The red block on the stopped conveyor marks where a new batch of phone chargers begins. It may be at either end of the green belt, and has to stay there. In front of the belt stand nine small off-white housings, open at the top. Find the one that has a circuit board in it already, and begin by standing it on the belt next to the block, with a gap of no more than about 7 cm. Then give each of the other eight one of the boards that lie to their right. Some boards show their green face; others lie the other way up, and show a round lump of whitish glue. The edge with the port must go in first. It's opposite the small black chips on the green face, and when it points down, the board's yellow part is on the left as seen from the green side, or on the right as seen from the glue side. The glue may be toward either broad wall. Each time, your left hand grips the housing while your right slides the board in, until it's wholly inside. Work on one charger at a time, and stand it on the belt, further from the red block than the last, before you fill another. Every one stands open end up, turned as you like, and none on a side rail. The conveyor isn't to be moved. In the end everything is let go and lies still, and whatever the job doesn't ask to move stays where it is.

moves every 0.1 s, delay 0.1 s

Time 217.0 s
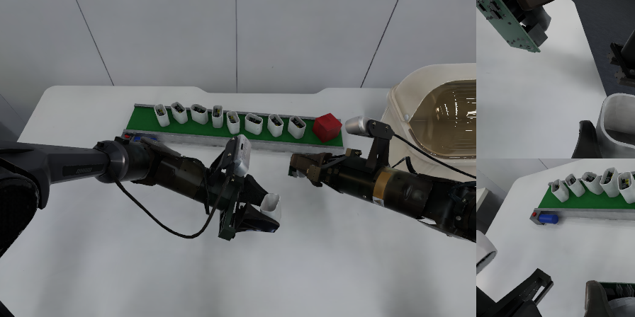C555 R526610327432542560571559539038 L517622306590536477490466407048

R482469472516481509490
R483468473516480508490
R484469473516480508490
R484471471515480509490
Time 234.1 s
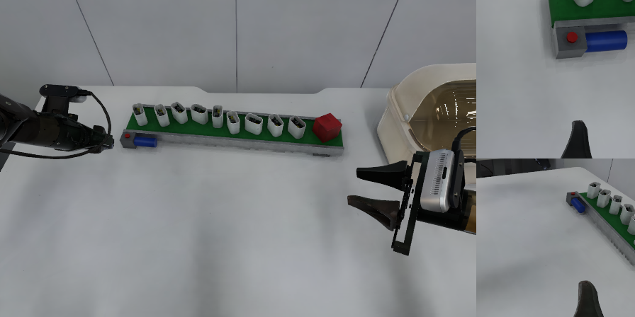C555 R545606312417533545545492589046 L423632354519584550598489481057

L486495465505484507500
L485495465506484507500
L487496469506486505500
L489496475507489504500
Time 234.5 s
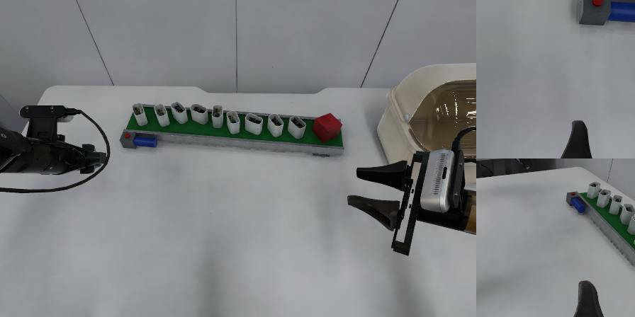C555 R545606312417533545545492589046 L420632341506584554600495497057

L491496481507491504500
L492496485506492504500
L492496488505493503500
L494496493505495503500
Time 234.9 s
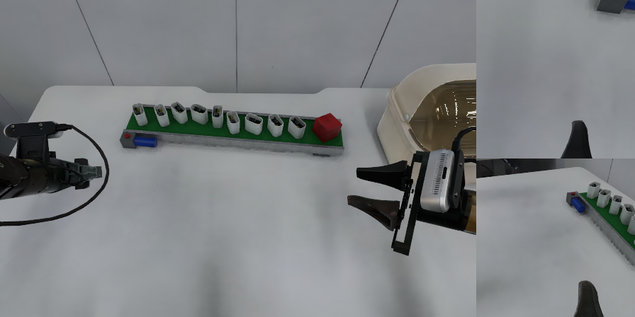C555 R545606312417533545545492589046 L418631333498582557600497507057

L495497495505497503500
L495497495505497502500
L496497495505497502500
L496497494505497502500
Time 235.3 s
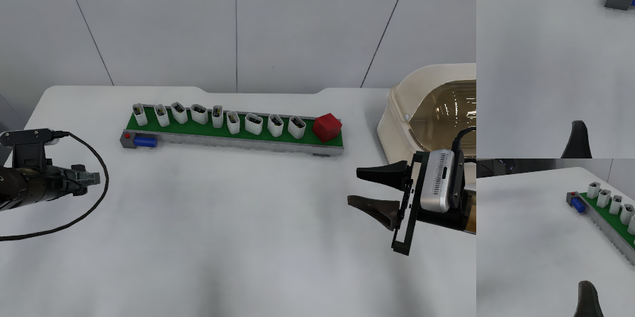C555 R545606312417533545545492589046 L417631330496581559599498510057

L496497494505496502500
L496497497504497502500
L496496500504498502500
L496496502503499503500
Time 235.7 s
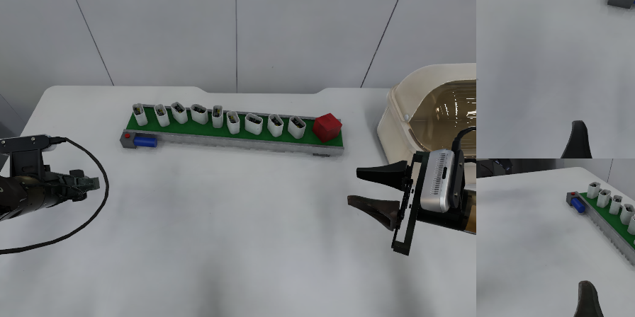C555 R545606312417533545545492589046 L417631328494580560599498513057

L496497502503499503500
L496497502503499502500
L497497503503499502500
L498497503503499502500
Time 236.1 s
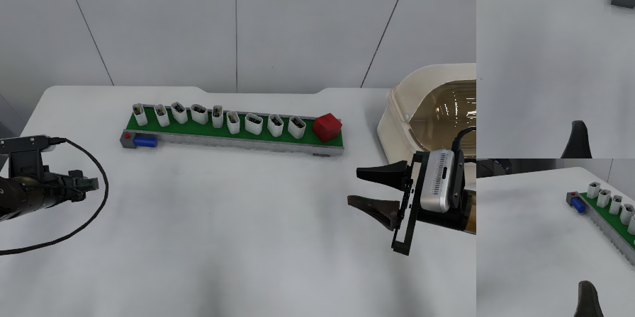C555 R545606312417533545545492589046 L417631328493579560599499513056

L498496503503499502500
L498497503503500502500
L498497503503500502500
L498496503503500502500
